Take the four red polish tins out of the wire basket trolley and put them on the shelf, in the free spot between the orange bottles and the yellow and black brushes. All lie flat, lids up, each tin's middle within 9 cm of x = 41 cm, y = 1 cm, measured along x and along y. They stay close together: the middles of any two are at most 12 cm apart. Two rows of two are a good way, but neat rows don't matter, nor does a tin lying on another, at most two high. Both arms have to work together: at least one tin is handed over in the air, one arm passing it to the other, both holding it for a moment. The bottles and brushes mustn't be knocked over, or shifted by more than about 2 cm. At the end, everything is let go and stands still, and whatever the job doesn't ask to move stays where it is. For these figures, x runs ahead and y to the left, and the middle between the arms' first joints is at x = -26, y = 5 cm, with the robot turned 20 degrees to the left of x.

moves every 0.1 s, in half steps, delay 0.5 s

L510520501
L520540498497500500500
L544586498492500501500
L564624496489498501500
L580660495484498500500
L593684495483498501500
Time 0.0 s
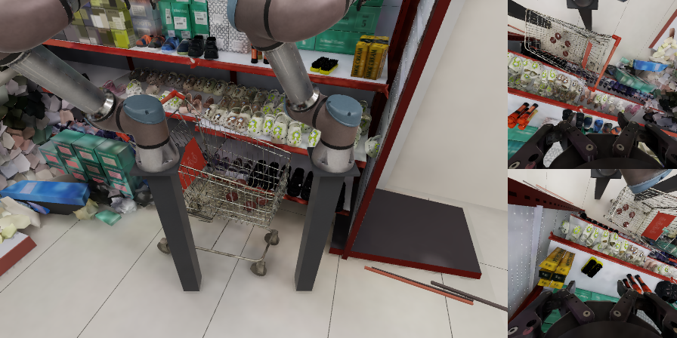C540 R587551546498587549400500497087 L397551545499587549400500498087

L599698495482498500500
L603706493482498500500
L604712492480498502500
L604714492480498502500
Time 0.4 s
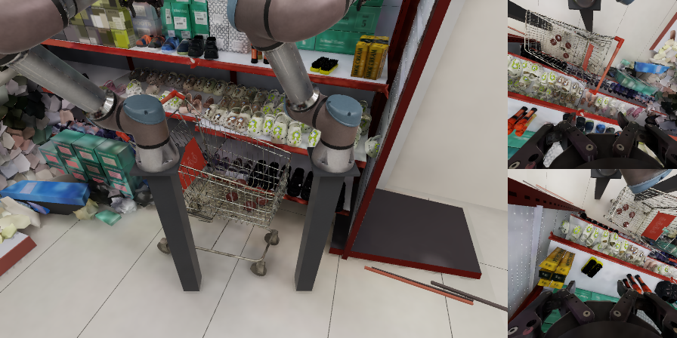C540 R587551546498587549400500497087 L401560545499588547400500497087

L606714490480498502500
L604714489480498502500
L604714489482498500500
L604714489482500500500
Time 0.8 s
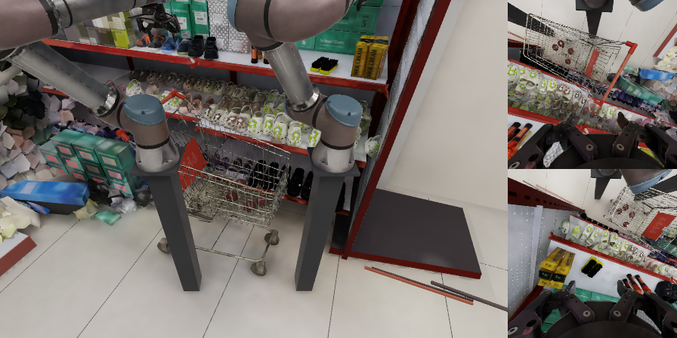C540 R587551546498587549400500497087 L413583544498592540400500497087

L604714489482500500500
L604712489482500500500
L601710489482500500500
L598706486483498501500
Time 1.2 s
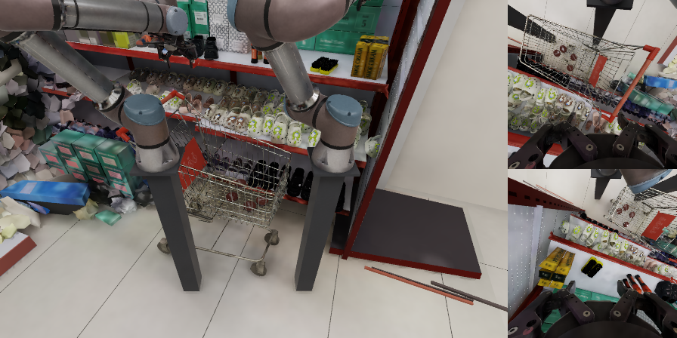C540 R587551546498587549400500497087 L427612544497595531400499496087

L594700485484500500500
L589696481487500500500
L585694478490502499500
L580690474493502499500
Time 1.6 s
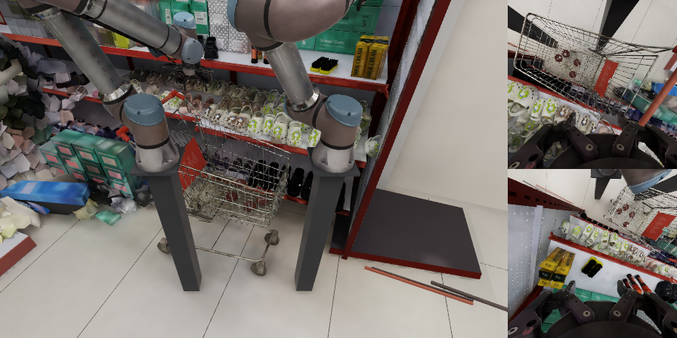C540 R587551546498587549400500497087 L439635543497597525400498496087

L576688470496504499500
L571686466
L569686465498504499500
L568686463501504498500
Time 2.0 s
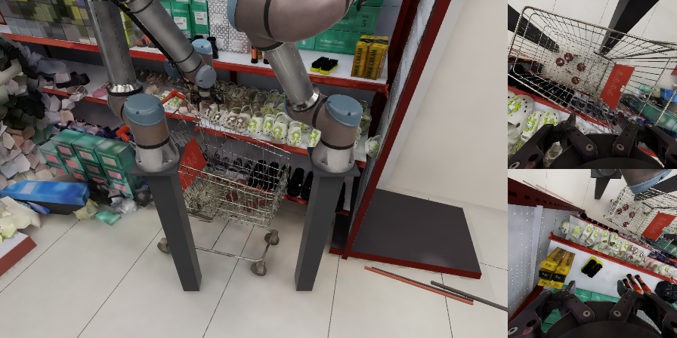C540 R587551546498587549400500497087 L450659542497598518400498496087

L570690467
L573694470503504497500
L578702477
L582710483
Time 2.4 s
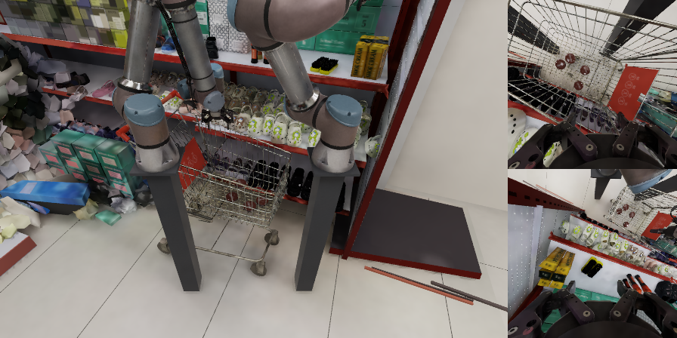C540 R587551546498587549400500497087 L460682539497599516400498497087

L580704492
L577698499
L563674503501498498500
L550654506
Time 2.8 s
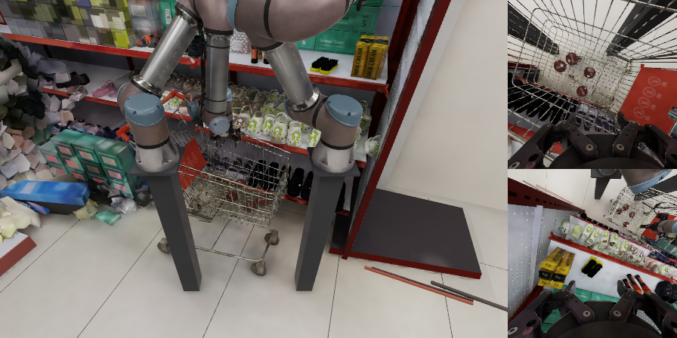C540 R587551546498587549400500497087 L468704535498599516400499498087

L535620506
L523594507
L515562504
L507538504
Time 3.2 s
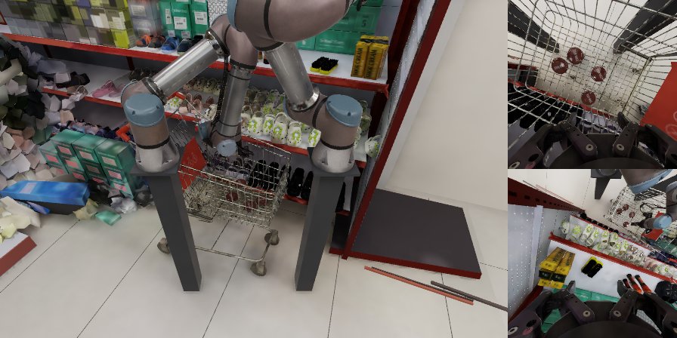C540 R587551546498587549400500497087 L478729534499599517400499499087

L504520501
L502510501
L502506501
hold
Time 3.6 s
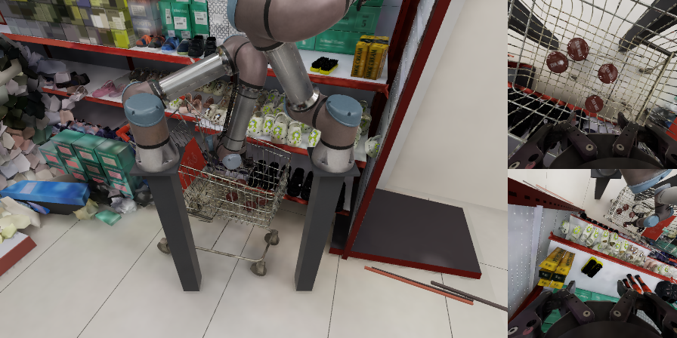C540 R587551546498587549400500497087 L483744534499599517400500498087

hold
hold
hold
L499520507
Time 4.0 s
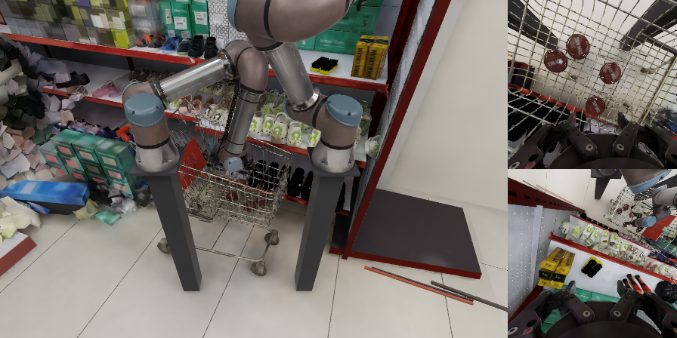C540 R587551546498587549400500497087 L483748535499598517400500498087

L497538513498500499500
L496560517
L494578519496500499500
L496584515
L495588512
L496580507
L497574503
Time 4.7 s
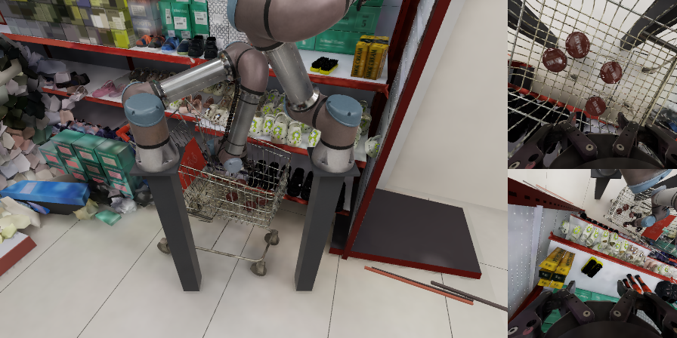C540 R587551546498587549400500497087 L483751536500599517400500498087

L499560502
L499548502
L500534500500500500461
L500522500500500500461
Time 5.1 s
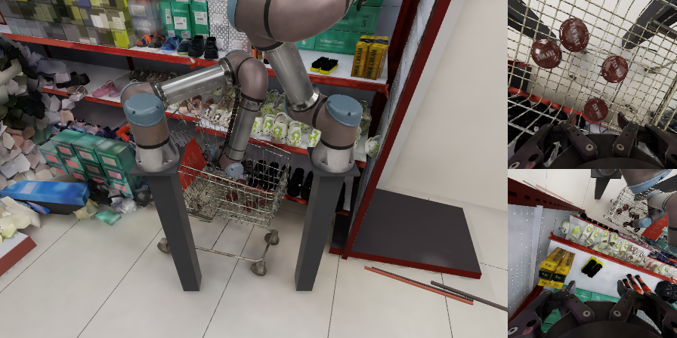C540 R587551546498587549400500497087 L483760537500599516400500498087

L500512500500500500461
L500506500
L500502500500500500474
L498502499500500500482
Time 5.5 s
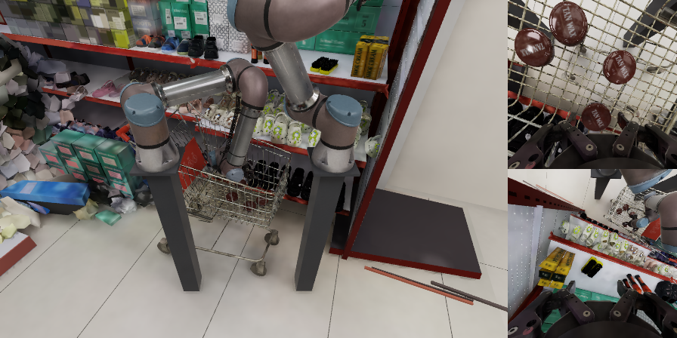C540 R587551546498587549400500497087 L483767538500599516400500498087

L498502499499500502482
L498502499499500502482
hold
hold
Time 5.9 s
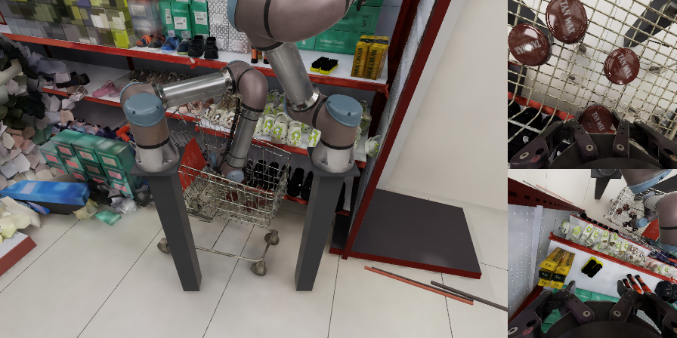C540 R587551546498587549400500497087 L483769538500599516400500498066

hold
hold
hold
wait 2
L498476496
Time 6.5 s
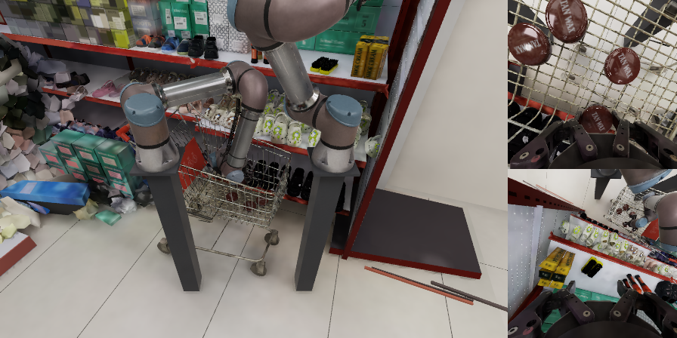C540 R587551546498587549400500497087 L483769538500599516400500498066

L497452495
L496406486
L496366480500502500490
L493326471500506500490
L490298463500508500490
L491278461500512500490
L490266460500514500490
L493262468500518500490
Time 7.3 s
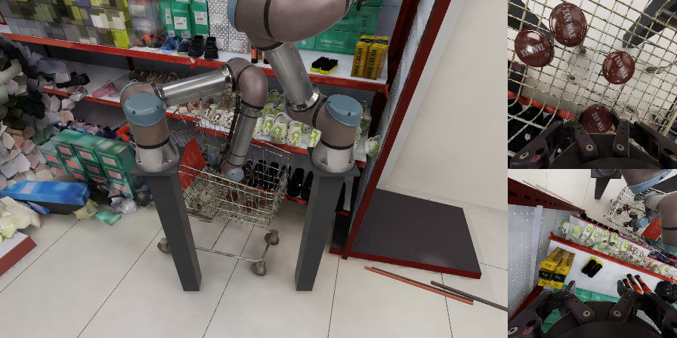C540 R587551546498587549400500497087 L483763537499599515400500498066

L496262473498520499490
L503268484498522499490
L508272494498526499490
L516276509500528500490
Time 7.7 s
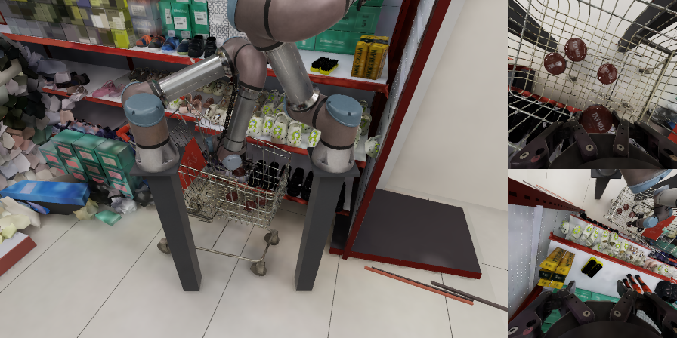C540 R587551546498587549400500497087 L482742534500599515400500501066

L522276521501532498490
L528276535501534498490
L534272547501536498490
R494508508505490494500 L542272559501540498490
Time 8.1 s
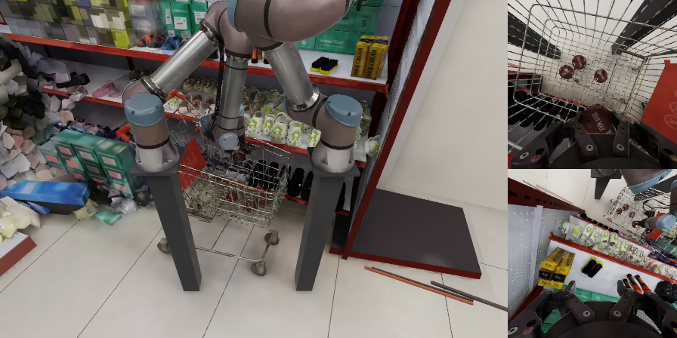C540 R587551546498587549400500497087 L482713531501599515400500509066

R488514514508480488500 L547272569501540498490
R475530529518456473500 L550272577501542498490
R464544543524436460500 L552274584501542498490
R455554553531420445500 L554276591501542498490
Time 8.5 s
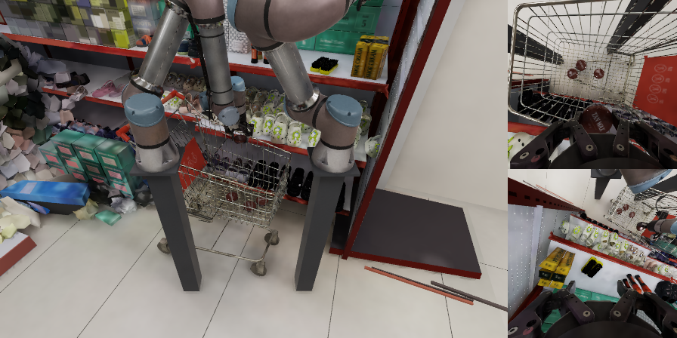C540 R587551546498587549400500497087 L485687533504599515402500522066

R447562560536410436500 L557278596500542500490
R443564561538406427500 L561282602498542499490
R440564562540406422500 L562284606498542499490
R438562560542408417500 L567290610498542499490
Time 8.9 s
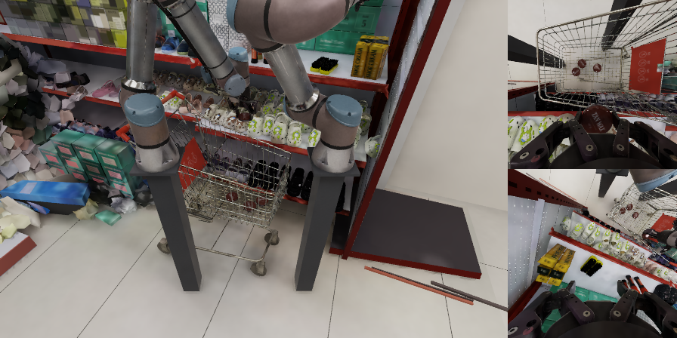C540 R586553548499585552401505489087 L492660541507599515408501538066

R438560560541412414500 L569294614498542499490
R438558558541416409500 L575300619498540499490
R438558555541418406500 L578306621498540499490
R438556552542422402500 L582318622499538502490
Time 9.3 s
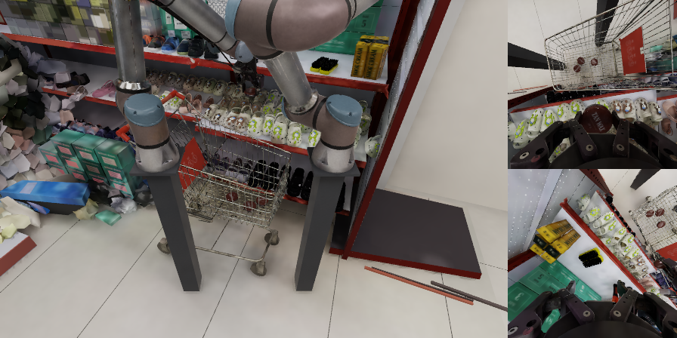C540 R580560555498578563415532458087 L499634553509599513416501554066

R437556549541426399500 L584326621499536502490
R439554548541432396500 L585344617499536502490
R438552545541436393500 L583358612499536502490
R439550540542440392500 L579380601497534500490
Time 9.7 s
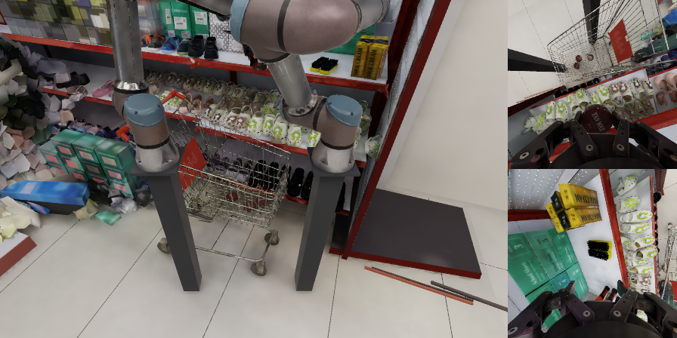C540 R573567562498566575453566441087 L508609567512599511426502568066

R439548538542444389500 L574400592498532499490
R439546535542450386500 L566428574500532500490
R439546532543454384500 L559448561500530500490
R439544529542460383500 L553482543500532500490
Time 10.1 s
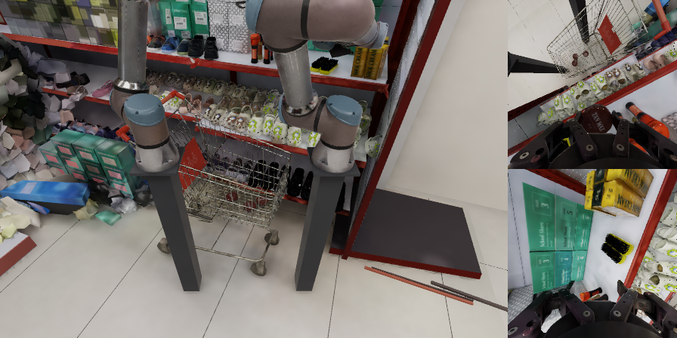C540 R565575570497551586510586449087 L520586584513599508439502580066

R440544525543464382500 L551508530502536501490
R442542522540470385500 L547554506502540501490
R445540519539476389500 L547592488503542500490
R451534514535482404500 L547610472503538500490
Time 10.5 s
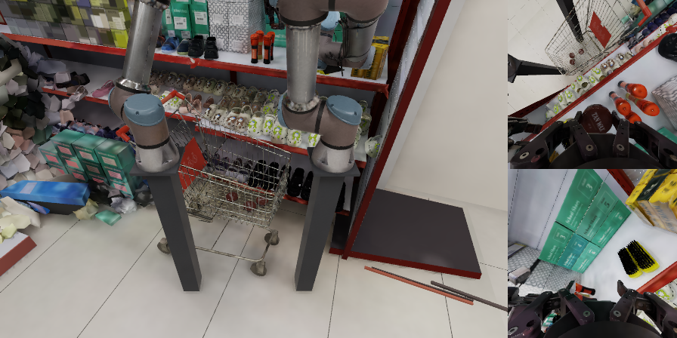C540 R559580574497538592553579469087 L528575593514599506450502586066

R457530511530486415500 L545620465503532500490
R467522508524492434500 L541600467503524500490
R475516505520494449500 L539578473503516500490
R485510503513496466500 L527548481500510500490
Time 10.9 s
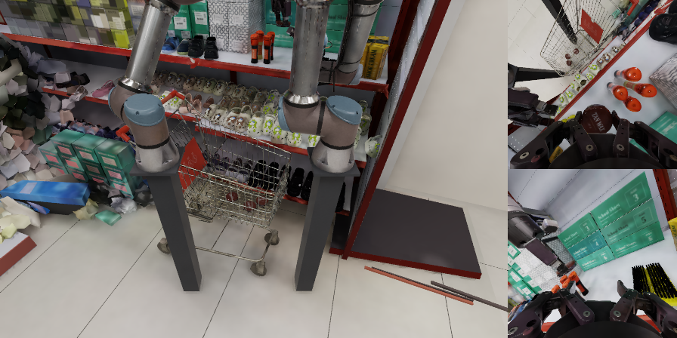C540 R552585578497523597588546492087 L534576598515599504463502593066

R490506502507498480500 L519528487
R496504502503500490500 L509516492
L505510494
L503504497
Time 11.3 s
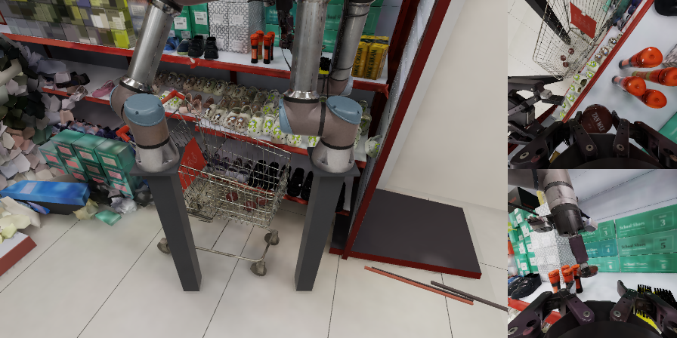C540 R546589580496511599599512502087 L540589595515599503476501597066

L500502497
L501502498
hold
hold
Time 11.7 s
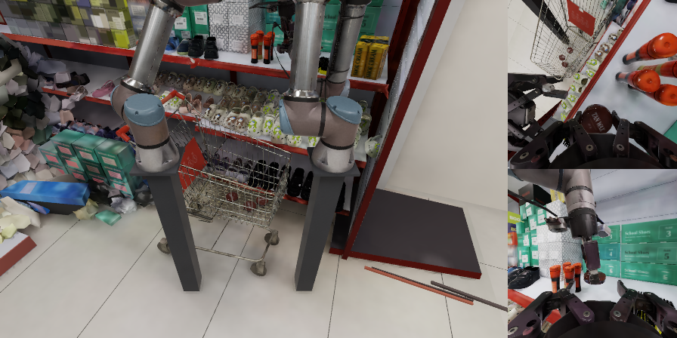C540 R545590580496507600600501504087 L543594593515599503479500598066

hold
hold
hold
R499502517
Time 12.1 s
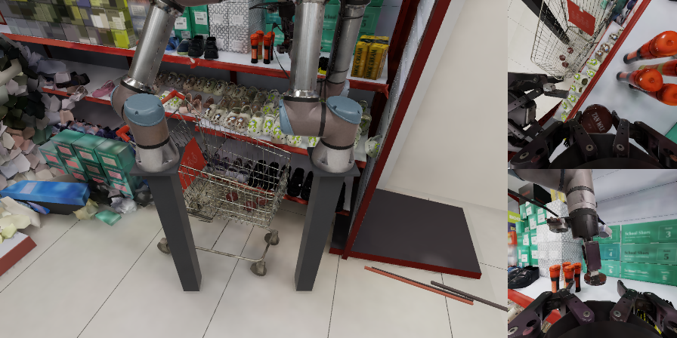C540 R545590580497507600600500503087 L543594593515599502479501598066

R500504534
R499508557
R499510575
R499510578
R498510577
R498508564
R497506553
R499506536500500500461
R501504524500500500461
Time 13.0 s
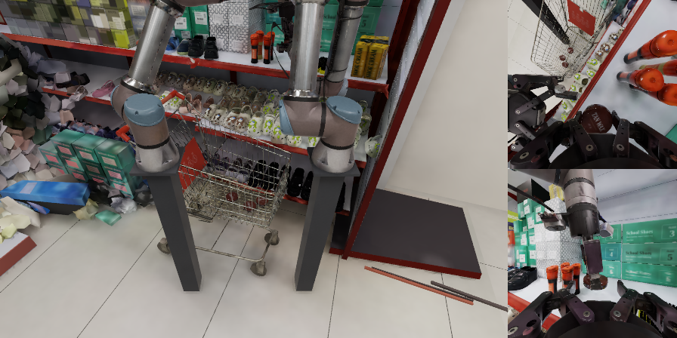C540 R545591586497507600600500503087 L543595593515599502479501598066

R501504514500500500461
R501502508
R499502504500500500474
R500502503500500500481
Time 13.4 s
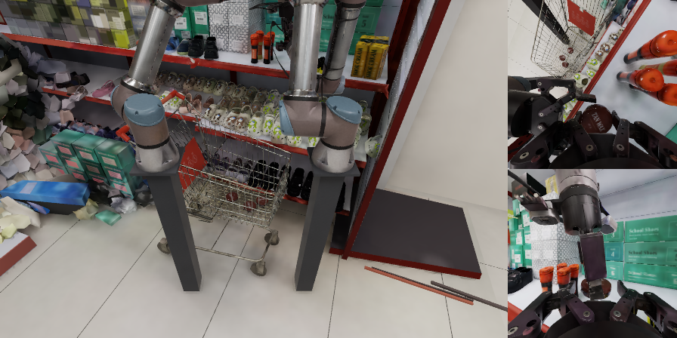C540 R545591594497507600600500503087 L543595593515599502479501598066

R502502501500500500481
R502502501500500500481
hold
hold
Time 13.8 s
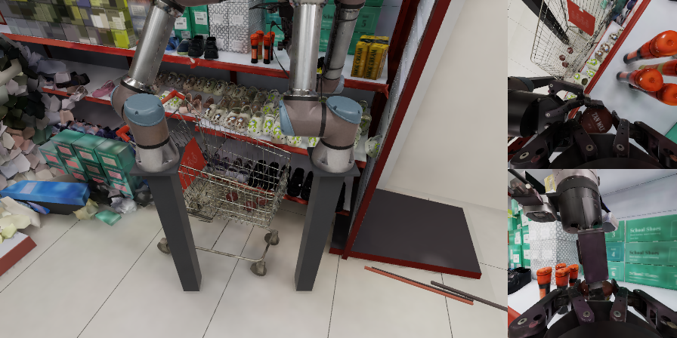C540 R544592596497507600600500504066 L543594593515599503479500598066

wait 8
L500498497500500500514
L500498497500500500513
L500496497500500500513
L500496497500500500513
R502524501497500500490 L497476497500500500508
R500546503494500500490 L493458496
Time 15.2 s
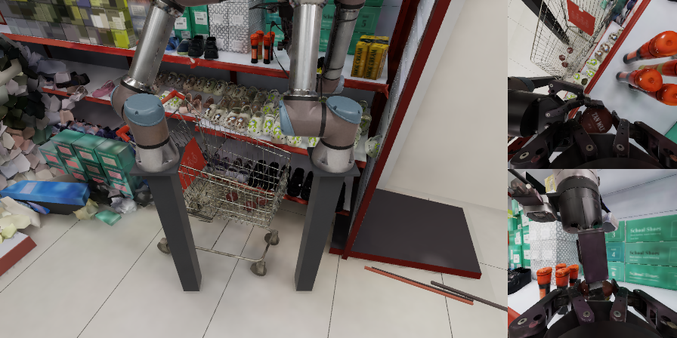C540 R544592596496506600600500504066 L543594593515599503479500598066

R502576510486500498490 L484438497
R502600513477500499490 L479424497
R502608513480500499490 L444424495494496500500
R502612510483500499490 L414428490490492502500
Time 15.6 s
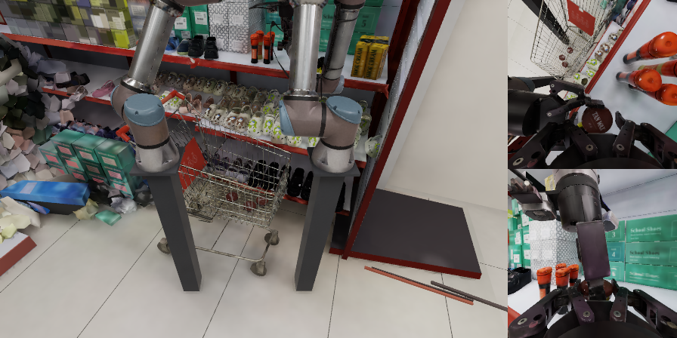C540 R544592596496506600600500504066 L543594593515599503479500598079

R502600507490500499490 L382450478487484502500
R502588504 L357472468485478503500
R502570501 L353512451485470503508
R500556500 L356546438486466504508
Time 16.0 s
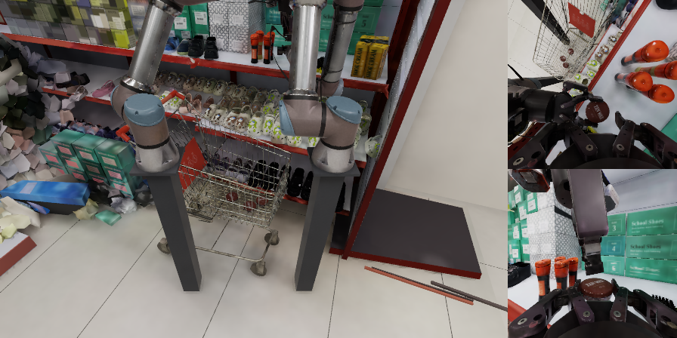C540 R545600597496511599600500504066 L541588592515599503479500598079

R500536500 L370588421488458505508
R500522500 L382622407492454506508
R500510500500500500521 L398652395494450508500
R500504500500500500521 L409674388495448509500
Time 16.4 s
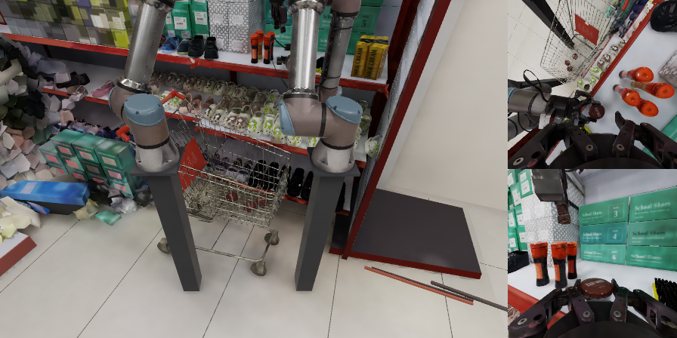C540 R545612598496517598600500504066 L529581590514599499474505596079

R500500497500500500521 L421688386497448510500
R500498497500500500521 L428698384497448510500
R502480486499500502515 L433704385495448512500
R504462474 L434706386495448512500
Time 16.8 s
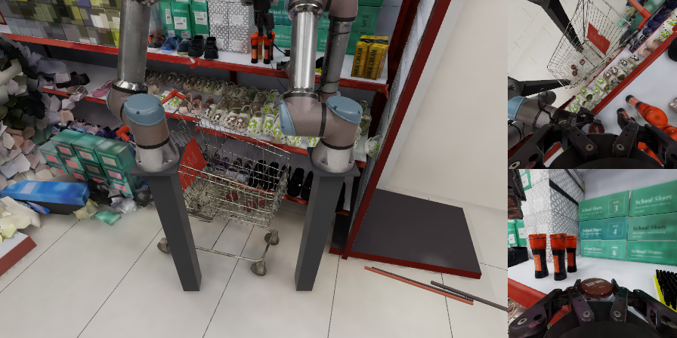C540 R545618598496517598600500504066 L513589581513599496458509590087

R515436458492502501500 L434708389492448512500
R524416444487502500500 L435708392492450512500
R539408436480504499500 L433710393490450512500
R548406431474504499500 L435712395490450512500
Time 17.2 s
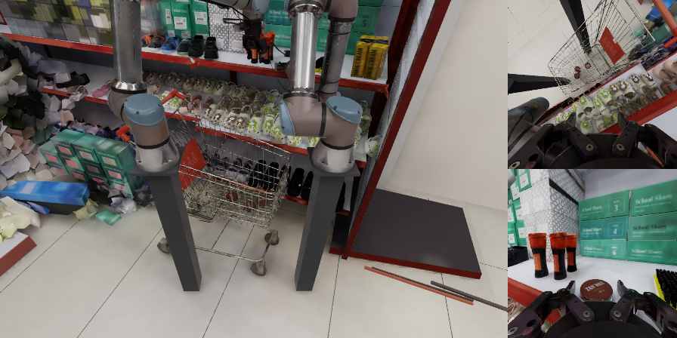C540 R545618598496517598600500504087 L503611568510599497439508579087

R557412430472506499500 L435712395488450511500
R561416431472506499500 L436712393488452511500
R565422432469506500500 L436712393488452511500
R568424432469506500500 L439712393487452510500
